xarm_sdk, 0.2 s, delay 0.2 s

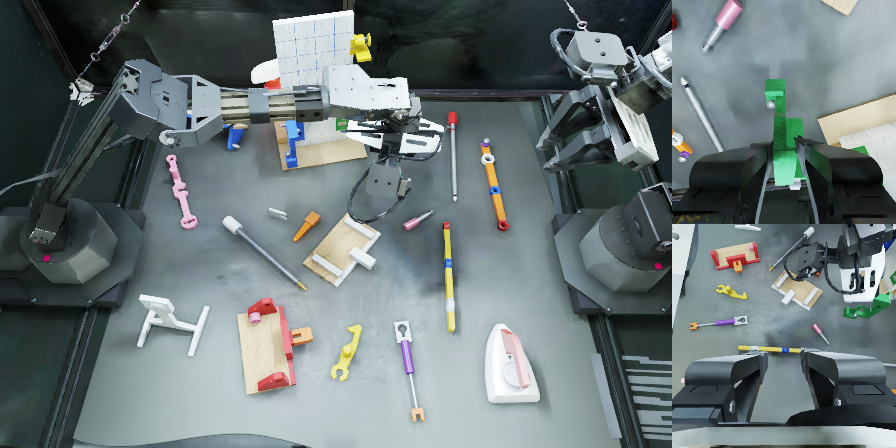R -4 -256 315, 0 60 -80, 100 0 -1, 26. L 171 -83 121, 36 -5 -93, 19 98 2, 16. Camera -428 0 810, 54 2 -84, 2 -100 -1
right.set_servo_cartesian([-3.6, -255.7, 314.9, -179.6, -36.7, 89.7])
right.set_gripper_position(356)
left.set_servo_cartesian([170.7, -83.4, 121.1, 179.0, 21.5, 168.8])
left.set_gripper_position(224)

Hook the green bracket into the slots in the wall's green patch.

right.set_servo_cartesian([-3.6, -255.7, 315.0, -179.6, -36.7, 89.7])
right.set_gripper_position(359)
left.set_servo_cartesian([187.0, -29.3, 131.5, 179.2, 10.4, 190.5])
left.set_gripper_position(0)
